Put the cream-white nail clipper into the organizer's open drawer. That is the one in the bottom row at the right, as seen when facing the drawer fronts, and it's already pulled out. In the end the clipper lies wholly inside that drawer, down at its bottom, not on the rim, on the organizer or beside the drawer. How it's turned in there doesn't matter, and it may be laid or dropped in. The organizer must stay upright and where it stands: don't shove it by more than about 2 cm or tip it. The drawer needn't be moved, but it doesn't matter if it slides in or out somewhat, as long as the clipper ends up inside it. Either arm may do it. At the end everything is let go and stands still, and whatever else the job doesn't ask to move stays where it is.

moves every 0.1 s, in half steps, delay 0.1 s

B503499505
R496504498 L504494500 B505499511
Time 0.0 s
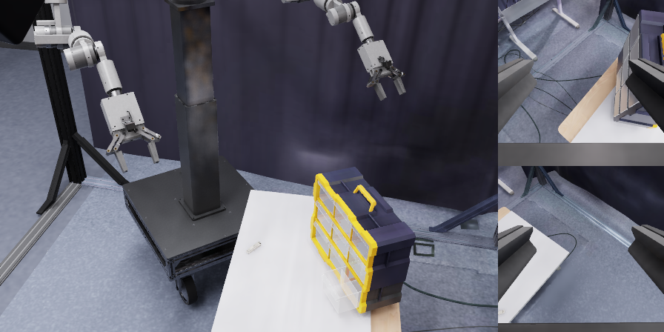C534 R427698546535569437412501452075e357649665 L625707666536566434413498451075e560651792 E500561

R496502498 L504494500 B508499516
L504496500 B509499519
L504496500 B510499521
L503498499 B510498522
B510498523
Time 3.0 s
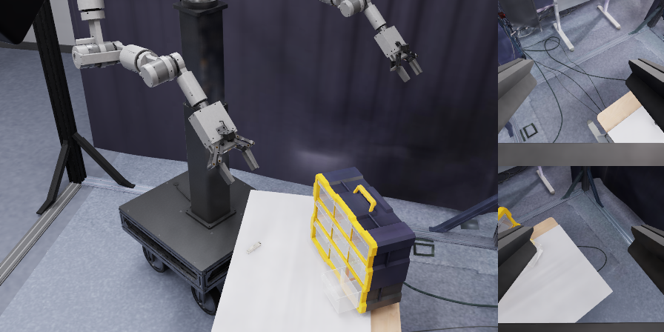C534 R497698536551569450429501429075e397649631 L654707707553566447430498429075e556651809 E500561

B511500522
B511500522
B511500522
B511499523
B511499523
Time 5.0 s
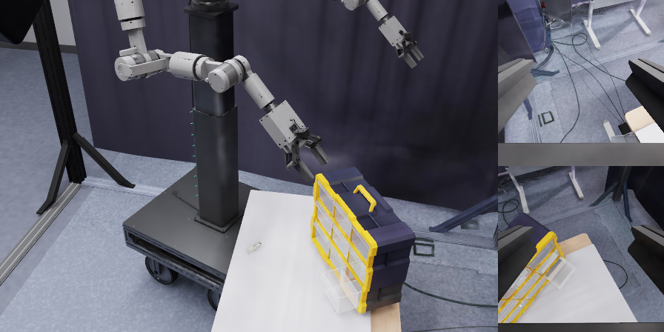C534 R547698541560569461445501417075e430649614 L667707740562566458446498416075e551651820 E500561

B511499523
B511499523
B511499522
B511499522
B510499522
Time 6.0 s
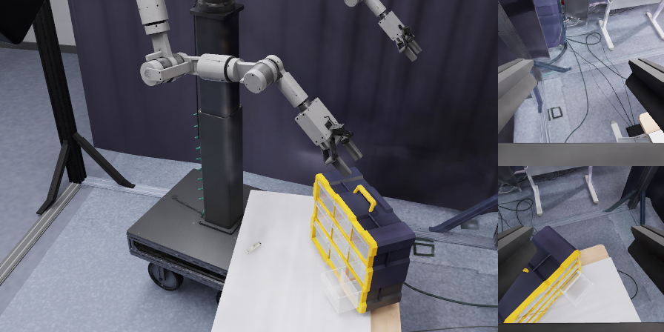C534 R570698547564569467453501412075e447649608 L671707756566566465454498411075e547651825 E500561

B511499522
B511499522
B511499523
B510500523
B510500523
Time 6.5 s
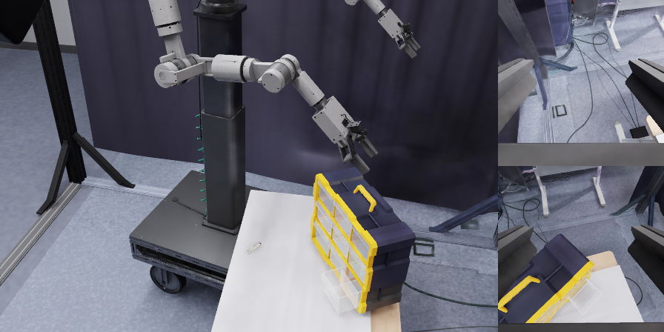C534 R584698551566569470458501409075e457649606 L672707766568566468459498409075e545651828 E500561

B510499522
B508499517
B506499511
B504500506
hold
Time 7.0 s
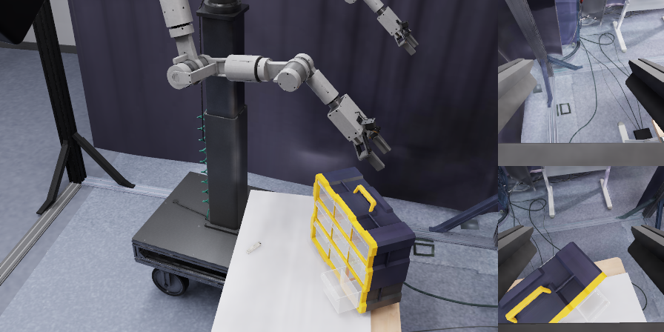C534 R593698555567569473461501408075e464649604 L673707773569566471463498407075e543651830 E500561

hold
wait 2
R497510503501498502500e498500501
R487534516499492507500e493502503
R474564532496484512500e483502505
R461594546494478517500e475504508
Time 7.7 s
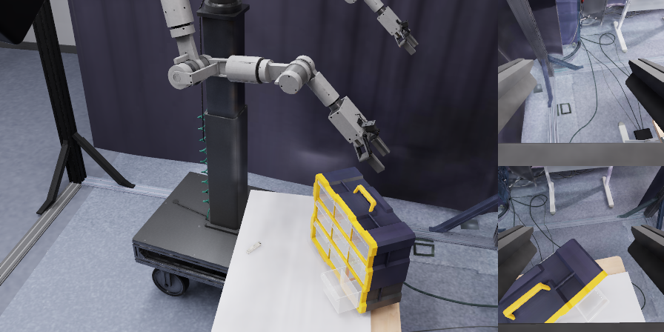C534 R592702557566571475466499406075e464649605 L673707774569566471463498407075e543651830 E500561

R442620560494472522500e470504510
R424638572495468526500e466504512
R406650582496464528500e461504511
R388654587496462528500e458502513
R368652590498460527500e455502516
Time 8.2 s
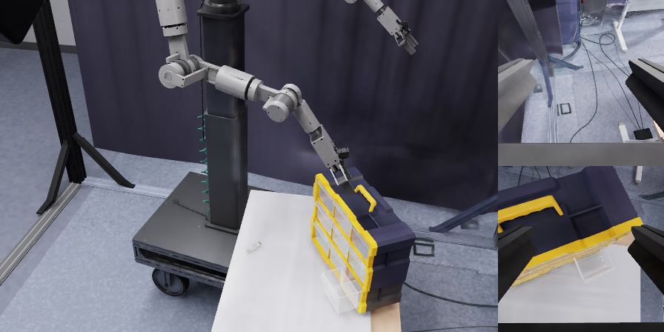C534 R573738575553584489498488401075e455650607 L673707774569566471463498407075e543651830 E500561

R353646590499460529500e455500516
R343638588501462528500e456500514
R339624583501462523500e458498513
R339606576502466521500e458496515
R347588569502468521500e464496512
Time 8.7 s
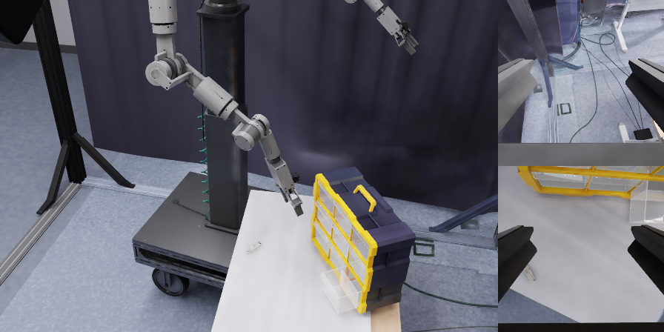C534 R532776599532595504538491408075e444650611 L673707774569566471463498407075e543651830 E500561

R362572558503474518500e470496510
R385554547502478514500e474496511
R414536533502484510500e480496508
R449520519502492504500e486498503
R483506507e494498500
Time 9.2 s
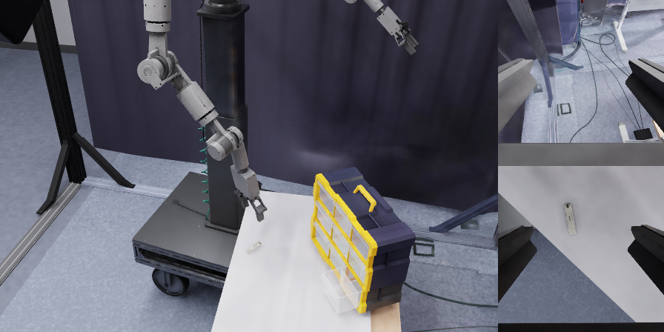C534 R502792612517598511558499418075e437650614 L673707774569566471463498407075e543651830 E500561

hold
hold
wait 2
R501510502500498500500
R500522504
R499528503500498500500
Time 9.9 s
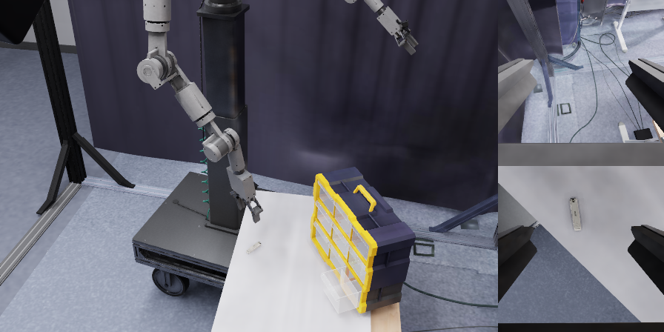C534 R499794613516598511559500419075e437650614 L673707774569566471463498407075e543651830 E500561

R503526503500496500500
R503524503
R503526503500498500500
R502526504500496500500
R503524503
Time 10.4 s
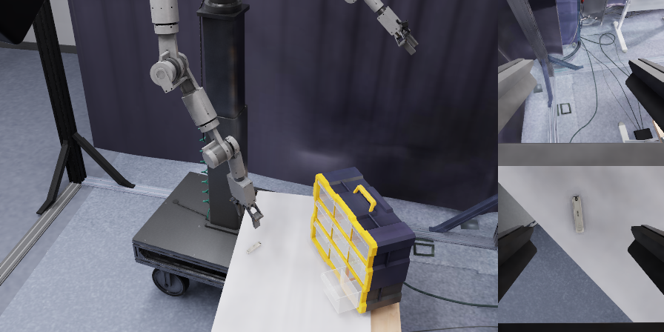C534 R499801614516598512562500421075e447651613 L673707774569566471463498407075e543651830 E500561

R502526504500498500500
R503526503
R505524502500500500500
R504524505500498500500
R506524504
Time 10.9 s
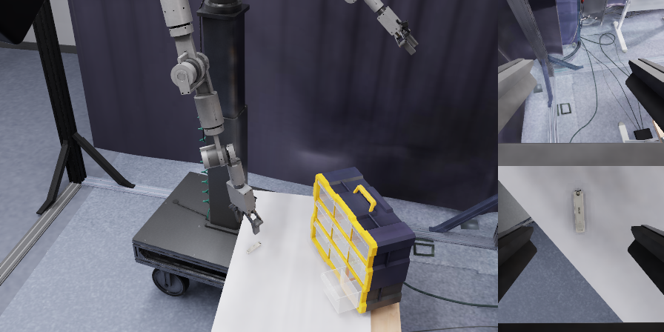C534 R498808614515598512566499425075e460651612 L673707774569566471463498407075e543651830 E500561

R501528502500498500500
R501518502
R501516502500498500500
R502520504 L500490500
R499520503500498500500 L500492500
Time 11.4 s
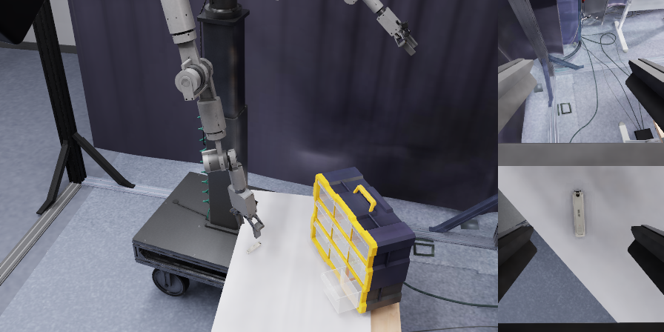C534 R499813615515598512566499425075e463655612 L673708774569566472464498407075e543656830 E500561

R499516503 L500494500
R503516501501502502500e490520497 L500492500
R503516501e484522498 L500494500
R501514502499494498500 L500494500
R504512500e515508494 L500494500
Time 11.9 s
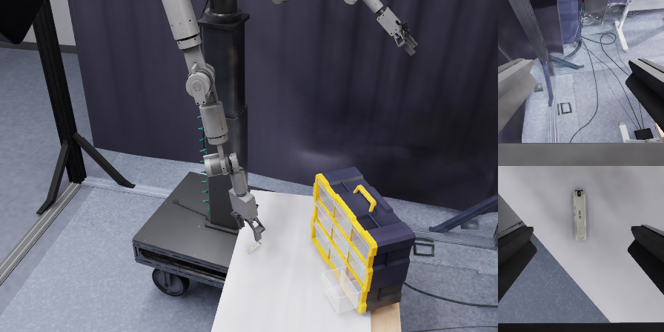C534 R500818615514598512567500426075e465659613 L673708775569567472464498407075e544660831 E500561

R501512502e517506493 L500496500
R503510501503504501500 L500494500
R500510500 L500494500
R502510499
R501508502500498500500 L500496500
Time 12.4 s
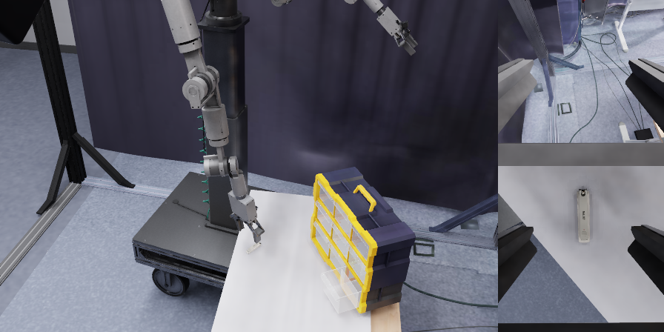C534 R499821616514598513568500426075e467662612 L673708775569566472464498407075e545662831 E500561

R500506500 L500496500
R502506499e492508501 L500496500
R500508500e490510502
R498510501
R499510503500498500500
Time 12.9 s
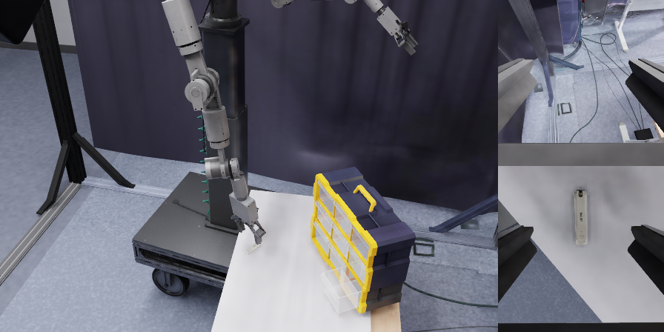C534 R500822616514598513568500427075e467663612 L673707775569566472464498407075e545664831 E500561

R501508502
R500508500
R498508501
R499506503
hold
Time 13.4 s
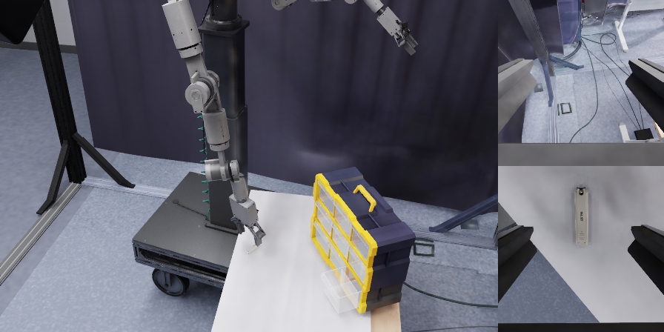C534 R500824616514598513569500428075e467665612 L673707775569566472464498407075e546666831 E500561

hold
hold
hold
hold
hold
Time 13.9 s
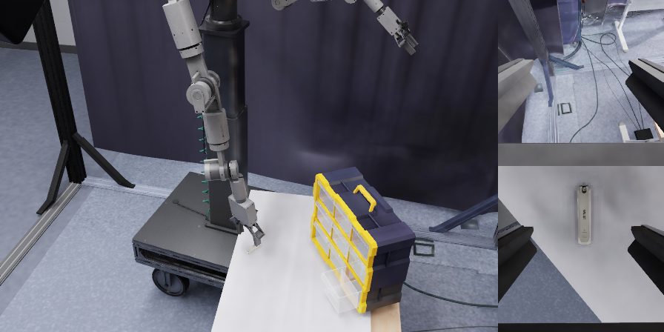C534 R499825616514598514569500428075e468665613 L673707775569566472464498407075e546666831 E500561

R505510502495498504465
R509516505490498508465
R509512505493498505475
R510510504495498504495
R508514503494500507505
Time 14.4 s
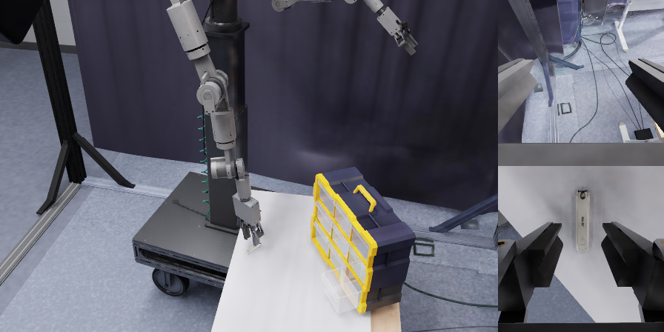C534 R501827617510599509570500428036e475666615 L673707774569566472464498407075e546668831 E500561

R508514503494500507500
R506514504493500505500
R508514503495500504500 L500494500
R506514504495498504500 L500494500
R507510501495498504500 L500496500
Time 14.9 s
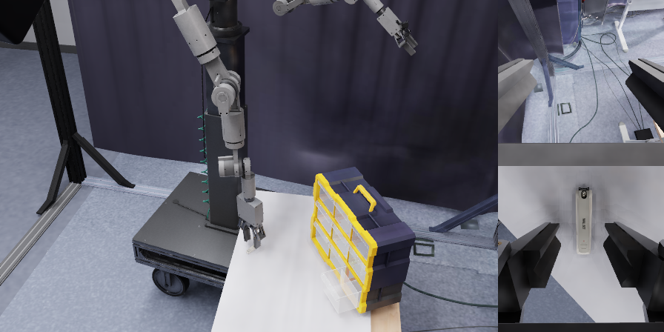C534 R502830618504600504570499428038e484668617 L673708774569566472464498407075e548672831 E500561

R503510503 L498494501
R503510501497500503500 L500492500
R500510500 L501492502
R504510500496500502500 L500494500
R500510500 L500492500
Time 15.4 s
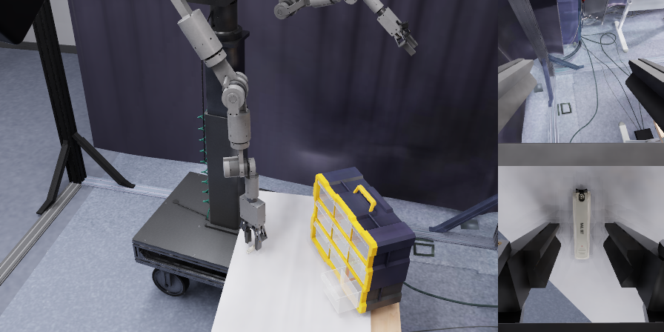C534 R503832618502600501569500428038e489670619 L673708774569566472464498407075e549675831 E500561

R501508502499498503500 L498494501
R498508501e505506511 L498494501
R502510499
R500508500 L500496500
R497510499
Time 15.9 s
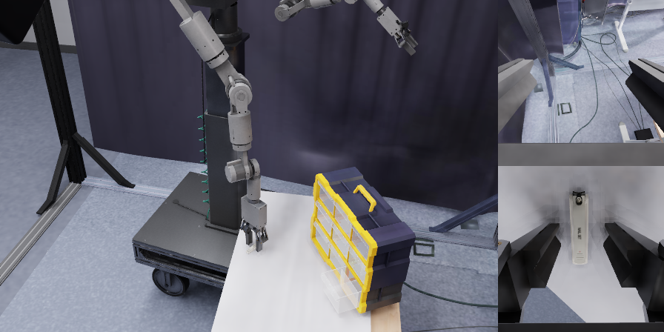C534 R503835618501600500569499428038e489672623 L673707774569566472464498407075e550677831 E500561

R497510499
R497508499
R500506500
hold
hold
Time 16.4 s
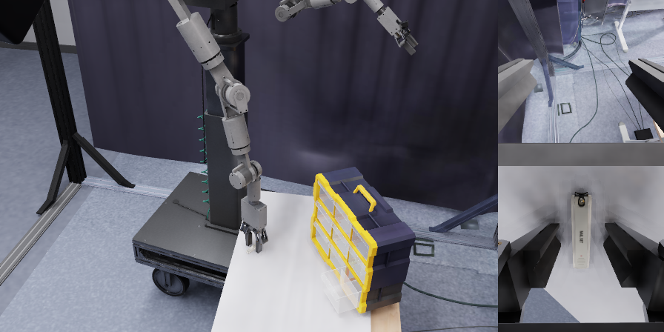C534 R503836619500600500570499429038e482675623 L673707774569566472464498407075e550678831 E500561

hold
Re512498502
Re512496504
Re512496504
Re512496504
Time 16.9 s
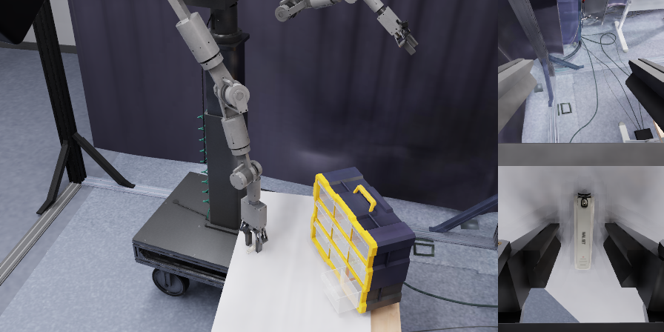C534 R503836619500600500571500429038e481676623 L673707774569566472464498407075e550678831 E500561

R499500498500500500461
R500500500500500500461
R501500502500502500474
R499500498500500500485
R499500498500500500485
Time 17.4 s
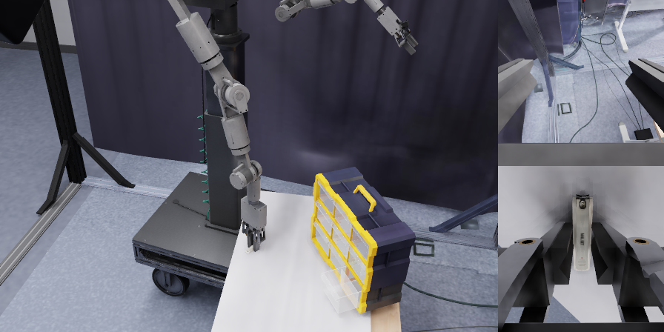C534 R503836619500600500571500429015e482675623 L673707774569566472464498407075e550678831 E500561

R500500500500502500486
R502490499
R505478496
R504472500502518499490
R504468500503528497490e476472495 Le486464502
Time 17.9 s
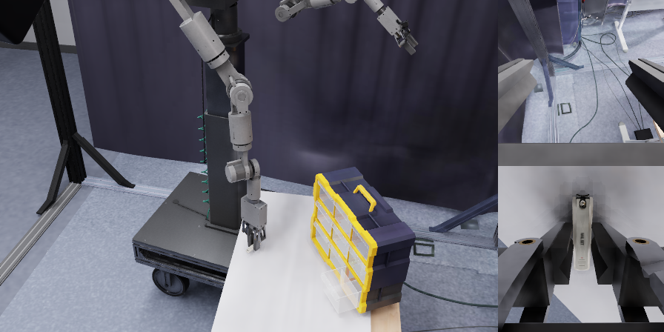C534 R503835619500600500573500431015e490672623 L673707774569566472464498407075e550678831 E500561

R501468497503524497490e466472496 L501496502
R501470497504520498490e478474489
R500470496504520498490 L500504500
R503470497503524497490 L498512501
R501482497502514499490 L500514500
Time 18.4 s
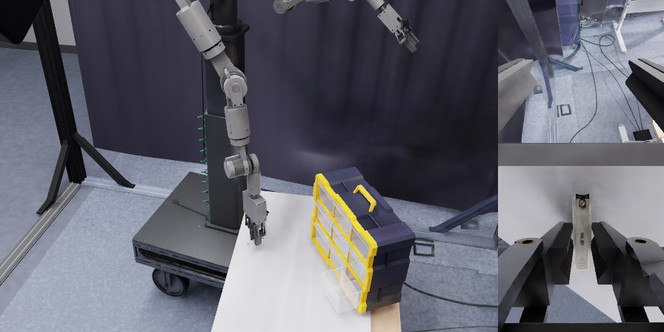C534 R505826618504600503552500415015e486665620 L674704774569566471463498407075e548669831 E500561

R496494500 L500514500
L498514501
L500512500
L500510500
L500504500
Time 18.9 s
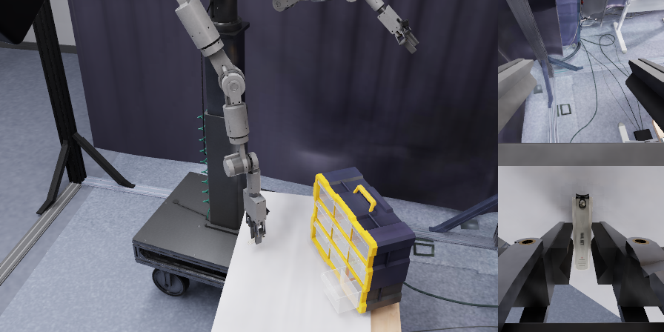C534 R505825617504600503549501413015e485663620 L674706774569566471463498407075e547667831 E500561

hold
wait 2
R502500499e498500501
R507498497499504498490e499500498
R514496492499508498490e501498493
R522496485501516497490e498500490
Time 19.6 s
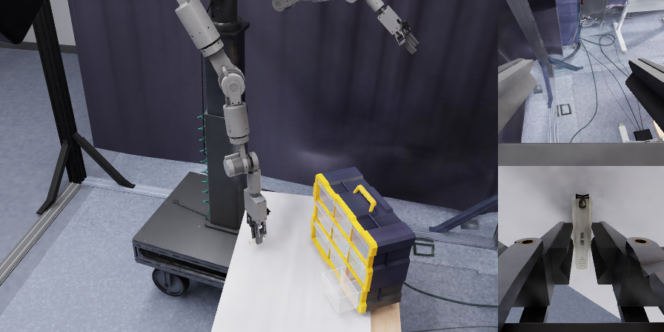C534 R506825617505600503547500412015e485663619 L674706774569566471463498407075e547667831 E500561

R528494480503518497490e494502485
R534492478503520497490e495500483
R539490473502526495490e494500481
R544488469504528494490e494500479
R548486463504532494490e491502478
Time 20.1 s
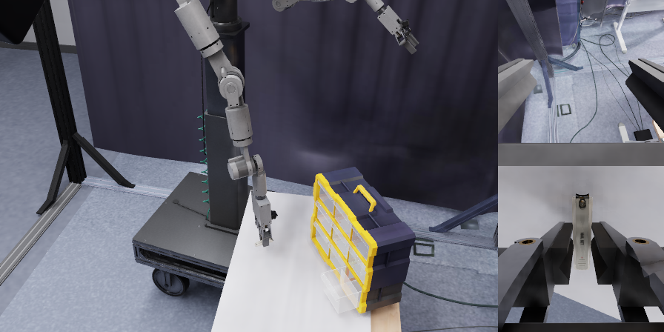C534 R512823612508600504530501405015e485663615 L674706774569566471463498407075e547667831 E500561

R550484458505534496490e488502477
R554480457505534496490e490502480
R551478456504534494490e496498474
R551476451506536493490e497496471
R552474447507538495490e495496467
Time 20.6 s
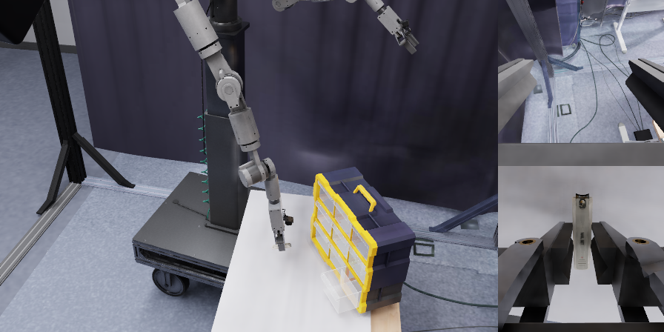C534 R528818600516599505493506400015e484662607 L674706774569566471463498407075e547667831 E500561

R551470445507540495490e494496464
R555466445507538495490e492494458
R543468441505536496490e499490461
R548464442507540495490e496490463
R540462438507538495490e496490465
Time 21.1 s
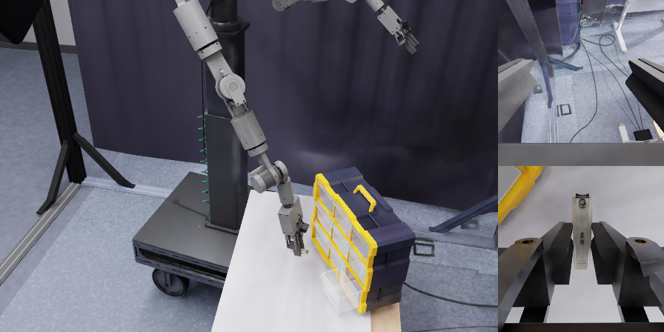C534 R543809585522597504456514411015e483661598 L674706774569566471463498407075e547667831 E500561

R541460440505536496490e494490468
R536462440506538498490e497490471
R532462440506536498490e496492469
R529462443506534498490e491492471
R528460447505530496490e492492475
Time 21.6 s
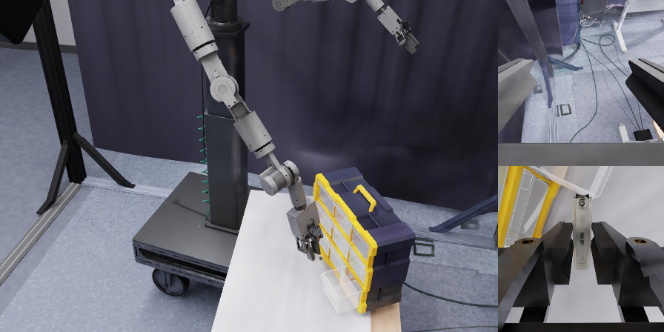C534 R552800571526596501430520432015e482659590 L674706774569566471463498407075e547667831 E500561

R525462449505530496490e490494476
R523462452505530496490e495492476
R518466454504526498490e494494479
R514472460502522499490e496494480
R512474467502518499490e493496483
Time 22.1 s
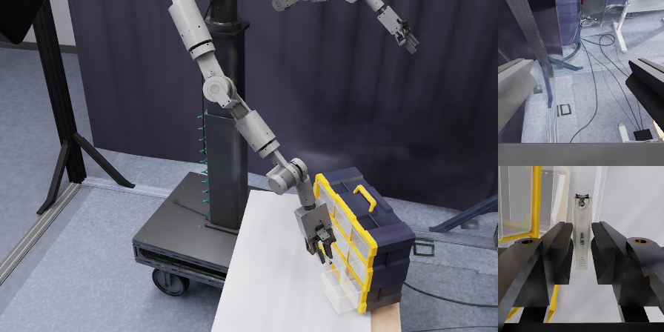C534 R559790556529596497413525458015e481657583 L674706774569566471463498407075e547667831 E500561

R508476473502516499490e493496488
R506482478502514499490e492498490
R505488485502510499490e494498491
R501492493e494500496
Re496502500
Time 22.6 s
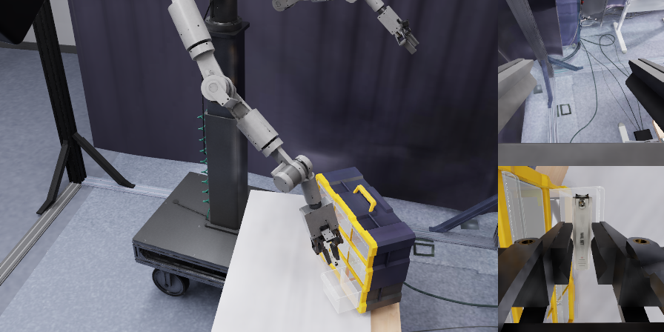C534 R562784550531595495409528469015e480655580 L674706774569566471463498407075e547667831 E500561

hold
hold
hold
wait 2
R503512501
R507522501
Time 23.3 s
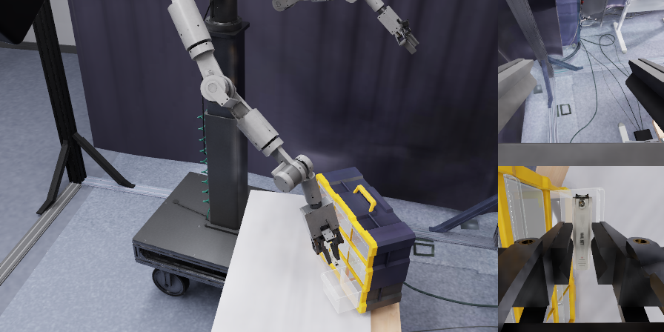C534 R562784550531595495409528470015e480655580 L674706774569566471463498407075e547667831 E500561

R508524503
R513520505
R512520504
R513522505
R516520507
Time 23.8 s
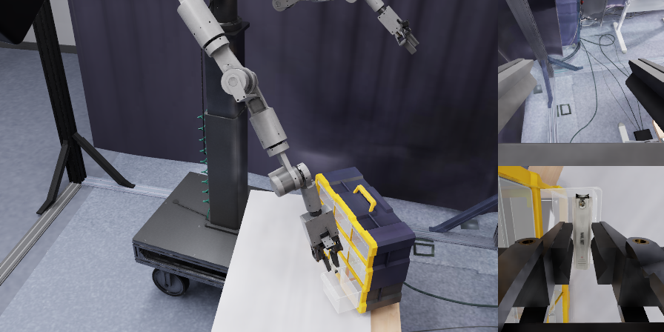C534 R563791549530595494409527468015e496651583 L674706774569566471463498407075e547668831 E500561

R510526503
R510526503
R508528503
R508528503 L500494500
R508528503 L500492500
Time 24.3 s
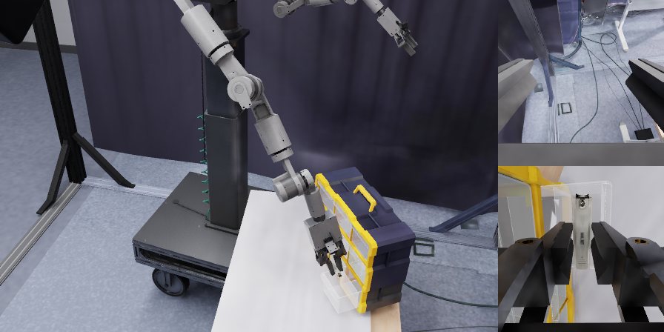C534 R566797550531595494409528470015e499656584 L673708775569567472464499407075e549674831 E500561

R508528503 L498490501
R508526503 L498488501
R508526503 L500488500
R510526503 L500488500
R505516502 L498488501
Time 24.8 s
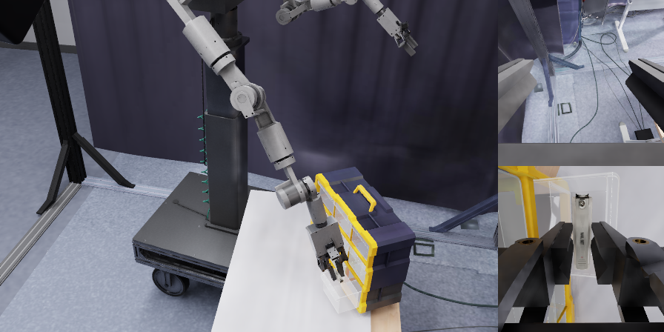C534 R568804551531595494409528470015e501663584 L673708775569566472464498407075e552681831 E500561

R505516502 L498488501
R505518502 L500488500
R505518502 L500490500
R504516500 L498490501
R504516500 L500492500
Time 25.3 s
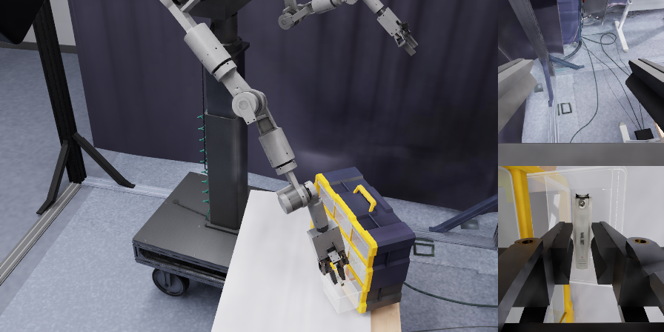C534 R570808552531595494409528469015e502667585 L673708775569566472464499407075e554686830 E500561

R504514500 L500492500
R504512500 L500492500
R504512500 L500492500
R503512501 L500494500
R502510499 L500494500
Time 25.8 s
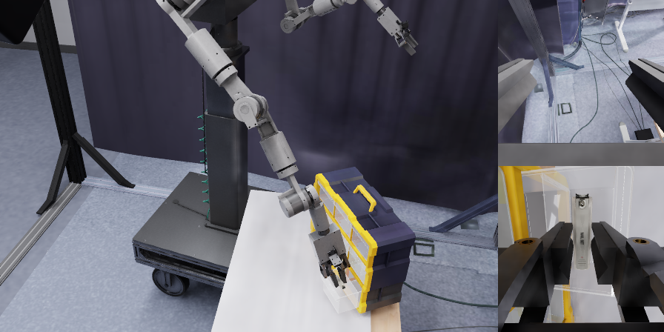C534 R571811552531595494409528470015e503670585 L673708775569566472464499407075e557689830 E500561

R502508499 L498494501
R503508501 L500494500
R503508501 L500496500
R504510498 L500496500
R504510498 L500496500
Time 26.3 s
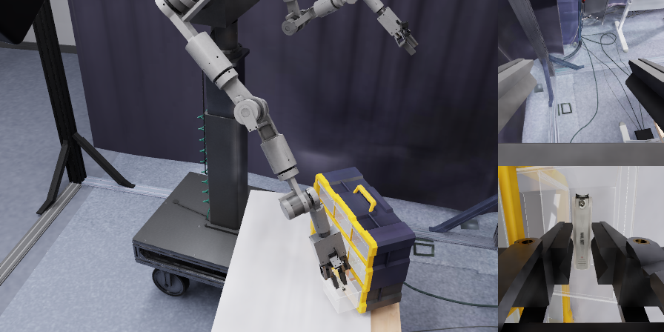C534 R571813552531595494409528469015e503673585 L673707775569566472463499407075e558691829 E500561

R503508501
R503508501
R504508498 L501494502
R504510498 L500496500
R502508499
